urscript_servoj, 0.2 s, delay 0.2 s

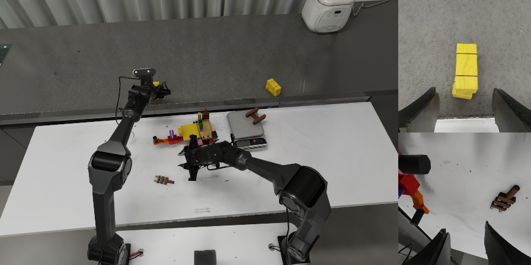R joints 44 103 -69 31 25 108, 300 70 114, 28 60 -75, -95 4 -32, 32. L joints -13 125 -115 11 40 -19, 592 182 173, 71 -1 -70, -2 -100 -1, 49. Camera -98 10 933, 53 -1 -85, -5 -100 -2
servoj([0.7732, 1.7958, -1.2073, 0.5355, 0.4281, 1.8851]) # right
rq_move(174) # right
servoj([-0.2219, 2.1789, -2.0027, 0.2007, 0.6902, -0.3264]) # left
rq_move(129) # left

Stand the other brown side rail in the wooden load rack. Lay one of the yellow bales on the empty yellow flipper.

servoj([0.8414, 1.8769, -1.1568, 0.6832, 0.3895, 1.9725]) # right
rq_move(173) # right
rq_move(127) # left
